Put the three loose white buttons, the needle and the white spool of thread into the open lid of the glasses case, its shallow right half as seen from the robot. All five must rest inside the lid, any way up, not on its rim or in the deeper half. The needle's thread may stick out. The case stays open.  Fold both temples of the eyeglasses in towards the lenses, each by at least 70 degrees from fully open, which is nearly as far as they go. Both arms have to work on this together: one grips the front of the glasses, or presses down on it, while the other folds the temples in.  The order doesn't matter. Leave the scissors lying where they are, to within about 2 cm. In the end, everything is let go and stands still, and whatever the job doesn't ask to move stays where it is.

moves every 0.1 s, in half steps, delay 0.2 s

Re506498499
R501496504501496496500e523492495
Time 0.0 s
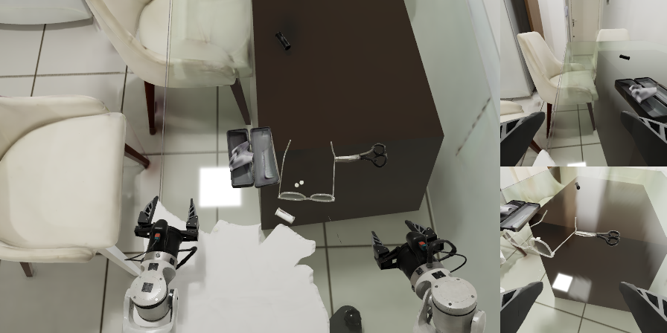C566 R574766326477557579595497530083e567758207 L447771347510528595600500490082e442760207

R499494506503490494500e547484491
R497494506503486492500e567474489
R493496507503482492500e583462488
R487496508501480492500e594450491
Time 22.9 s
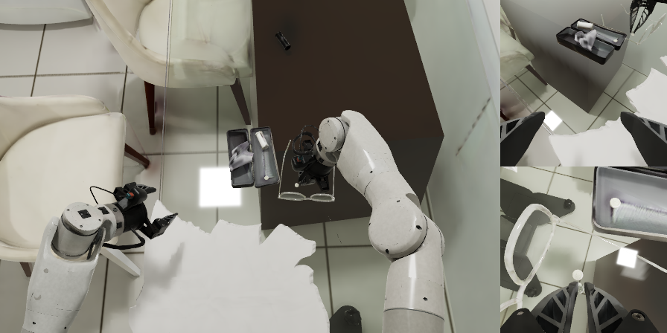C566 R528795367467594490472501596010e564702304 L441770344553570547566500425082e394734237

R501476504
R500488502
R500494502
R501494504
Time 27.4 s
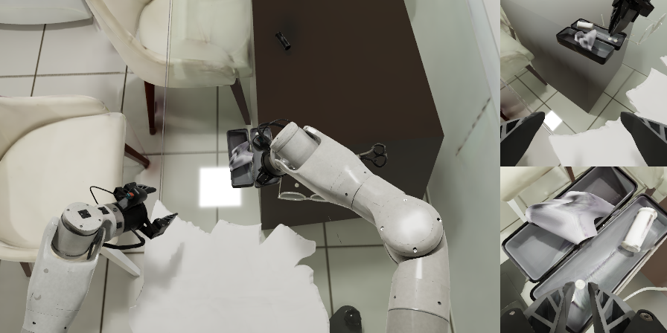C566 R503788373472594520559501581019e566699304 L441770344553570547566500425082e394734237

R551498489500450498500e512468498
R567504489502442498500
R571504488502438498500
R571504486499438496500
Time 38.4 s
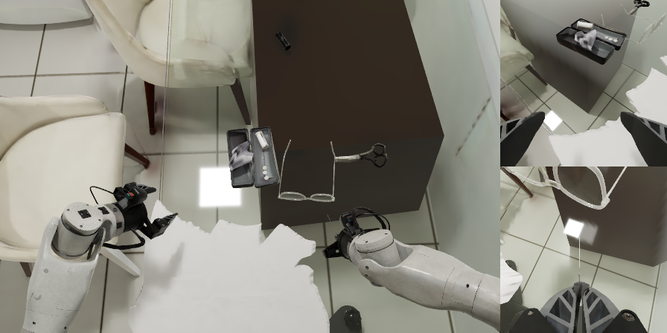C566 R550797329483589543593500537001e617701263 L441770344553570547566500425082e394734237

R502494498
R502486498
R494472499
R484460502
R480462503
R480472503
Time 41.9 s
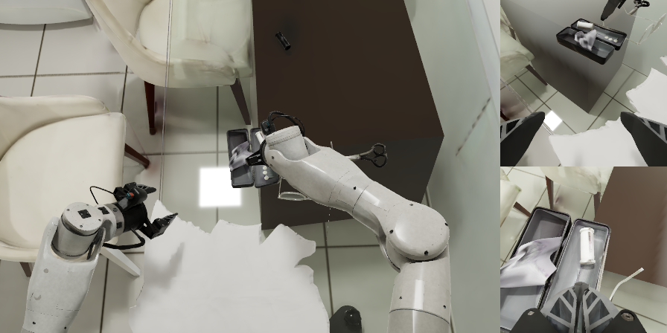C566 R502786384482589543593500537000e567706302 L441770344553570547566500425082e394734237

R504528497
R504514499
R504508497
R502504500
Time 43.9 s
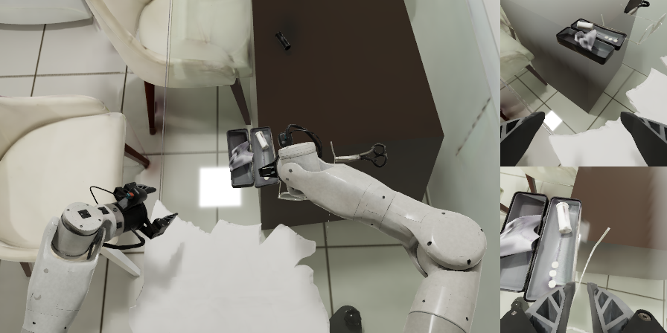C566 R518776366492589545598500519016e586704295 L441770344553570547566500425082e394734237

R567498386500520500500e577522433
R563516388500522502500
R564530392500522502500
R555548405498518500500
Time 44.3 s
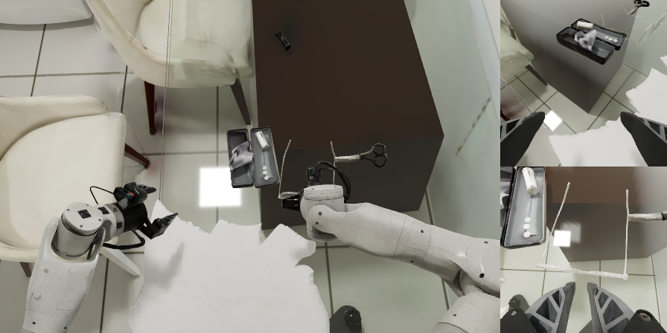C566 R532777344499588547600500502016e602706283 L441770344553570547566500425082e394734237

R546558423496516499500
R528548452496510499500
R516534473498504500500
R507516491
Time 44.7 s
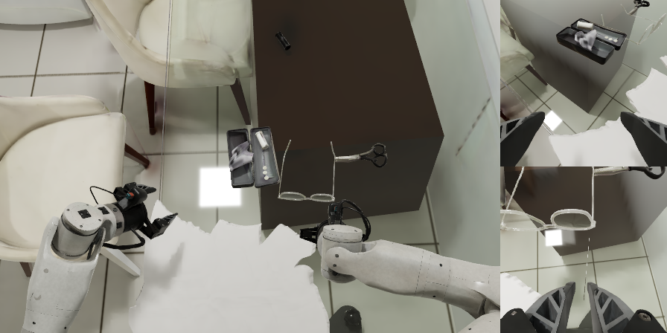C566 R542787328505589545600500490016e609708274 L441770344553570547566500425082e394734237

R503506495
hold
hold
R499512506500508500500
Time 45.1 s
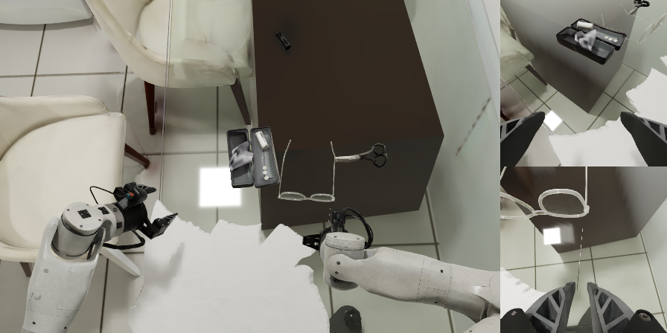C566 R543789327505589545599500490016e610710273 L441770344553570547566500425082e394734237

R498526512500514500500
R500534512500510498500
R503536510500506498500
R503526504
R500516500
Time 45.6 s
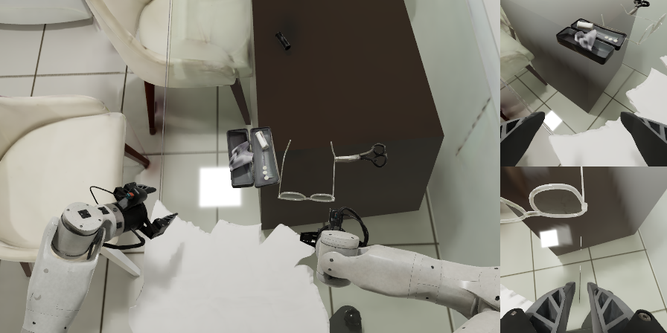C566 R542794330508589545598500483016e607712275 L441770344553570547566500425082e394734237

R500510500
R500508500
R500504502500500500484
R500504500500500500484
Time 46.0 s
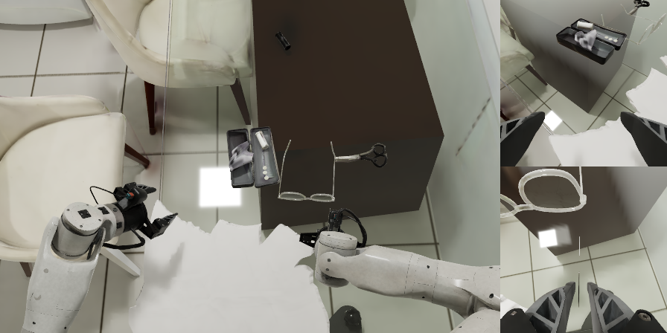C566 R542797330508589545598500482016e607713276 L441770344553570547566500425082e394734237

R504504497500502500495
R504504497
R504504497
R504502497
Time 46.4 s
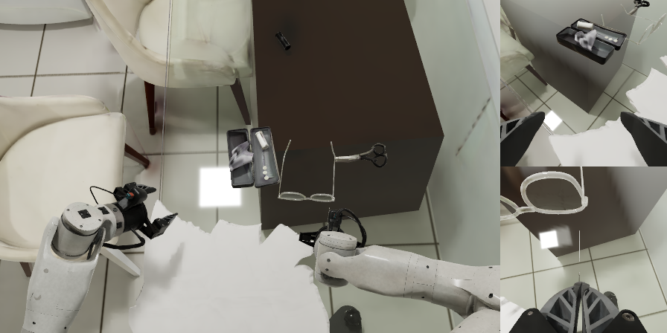C566 R542797330508589546598501482000e607714276 L441770344553570547566500425082e394734237

R504494497
R502486498
R492472501
R485460508
R479464511e492482517
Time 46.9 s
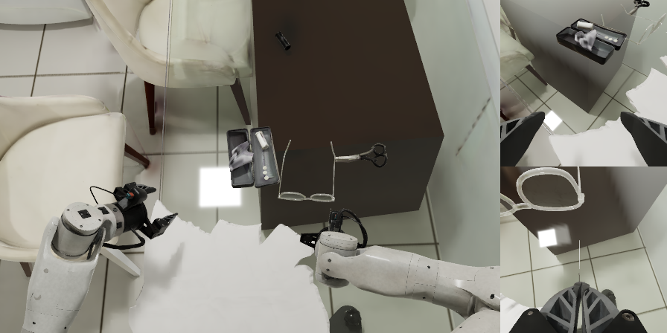C566 R543795329509589544598499481001e606713276 L441770344553570547566500425082e394734237

R479472509e491482519
R489484506
R495492505
R496496503
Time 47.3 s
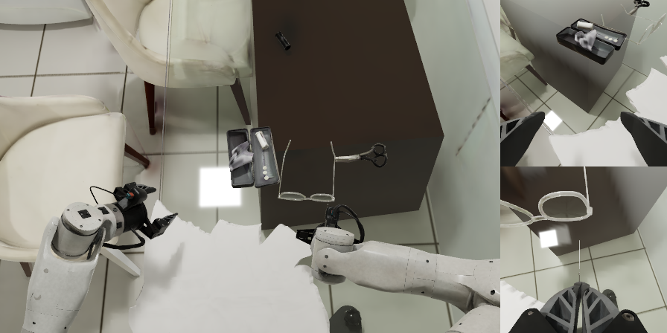C566 R540790330508589545598500482001e606710278 L441770344553570547566500425082e394734237

R496496503
R498496502
R498496502
R498496502
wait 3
R493488509500498500500
R488478516
R472456544500492500500
R459442566500488500500
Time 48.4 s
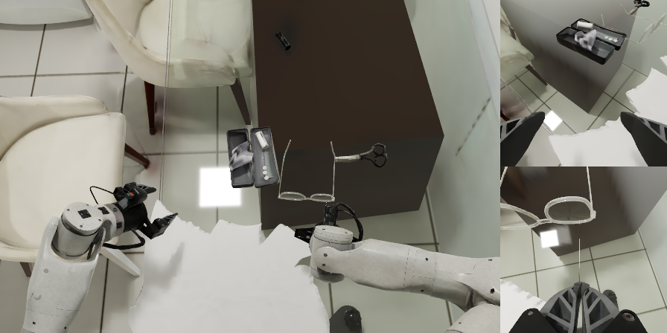C566 R538788332508589545598500483001e604709281 L441770344553570547566500425082e394734237

R445438597504486501500
R435448610502486500500
R429470617502486500500
R426488621502486502500
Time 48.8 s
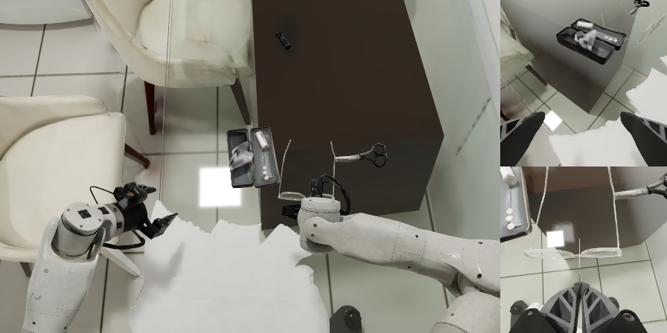C566 R527777348503590544600499494001e595707289 L441770344553570547566500425082e394734237

R432506619500486500500
R432514621502486500500
R444538603502488500500
R455558585500490498500
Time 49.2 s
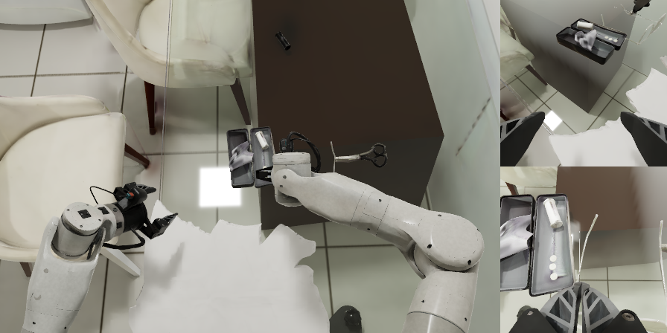C566 R512777369497589545600500505001e578706299 L441770344553570547566500425082e394734237

R479564551
R493558525500500498500e457534498
R503544510e481530495
R500532498
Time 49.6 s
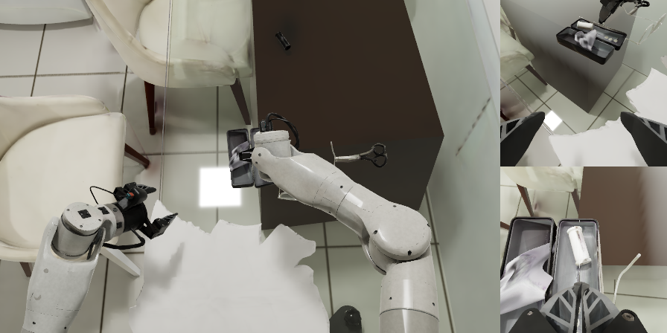C566 R504788385495589546599499512001e561710303 L441770344553570547566500425082e394734237

R502514500
R500506500
hold
hold
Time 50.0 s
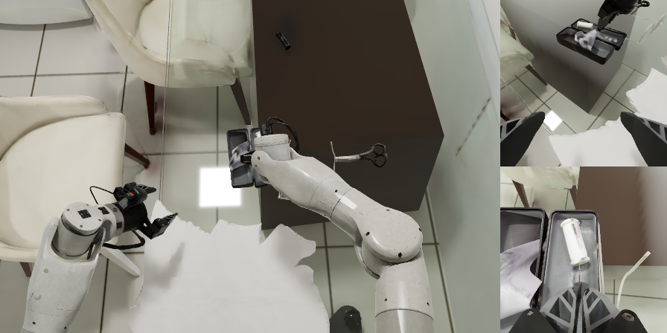C566 R504792385495589545599500511001e559713302 L441770344553570547566500425082e394734237

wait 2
L506500503e501500504
L525502507500504498500e502500514
L548504513501508496500e503500524
L567506519503510495500e505498534
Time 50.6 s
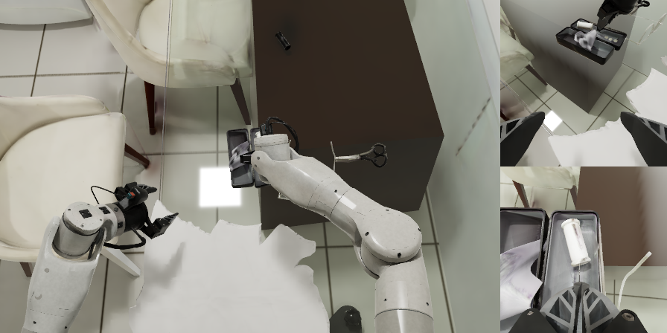C566 R503792385495589545599500512001e558713302 L443770345554570546565499424082e394734239

L579508519503512495500e506496542
L583508517503514495500e506494546
L581510515502514498500e507490548
L574512512502512500500e507486548
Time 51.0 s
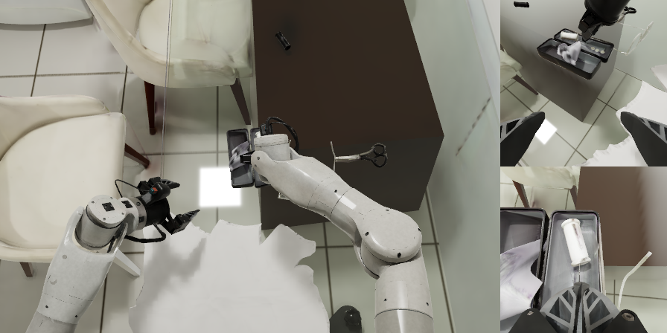C566 R503792385495589545599500512001e558713302 L459772348560567542558499419082e395733246

L566512509502510500500e506484544
L551512507500508500500e505486538
L535510505500506502500e504488530
L519506503e502492518
